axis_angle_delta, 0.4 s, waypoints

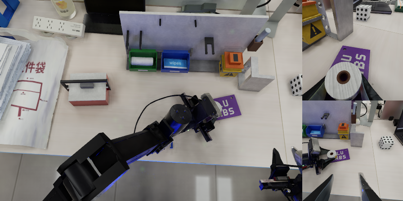R 234 -296 207, 86 7 -50, 8 -100 0, 42. L 387 -183 20, 47 -82 -34, -87 -50 0, 48. Camera 162 13 759, 31 1 -95, 5 -100 1

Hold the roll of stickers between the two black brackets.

right position: 0.0 0.4 -0.1; rotation: -0.64 0.35 0.69 1.9; gripper: 4.3
left position: 0.0 1.0 3.8; rotation: -0.54 0.57 0.62 5.4; gripper: 3.6
